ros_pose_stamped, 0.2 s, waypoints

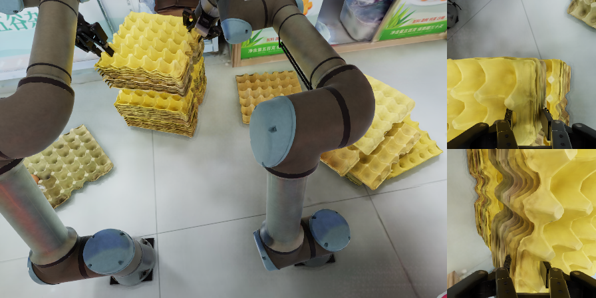R 688 33 348, 38 40 -84, 23 84 50, 40. L 621 338 349, -14 -48 -86, 23 83 -50, 40. Camera -143 -6 962, 50 -3 -87, -9 -100 -1
right_pose: {position: {x: 0.6881, y: 0.0325, z: 0.3475}, orientation: {x: 0.162, y: 0.945, z: 0.237, w: 0.159}}
right_gripper: {position: 0.0398}
left_pose: {position: {x: 0.6209, y: 0.3378, z: 0.3493}, orientation: {x: -0.132, y: -0.956, z: 0.259, w: 0.040}}
left_gripper: {position: 0.0401}

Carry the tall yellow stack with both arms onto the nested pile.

right_pose: {position: {x: 0.6857, y: 0.0375, z: 0.3349}, orientation: {x: 0.171, y: 0.943, z: 0.235, w: 0.162}}
right_gripper: {position: 0.0005}
left_pose: {position: {x: 0.6230, y: 0.3426, z: 0.3379}, orientation: {x: -0.138, y: -0.955, z: 0.259, w: 0.037}}
left_gripper: {position: 0.0017}
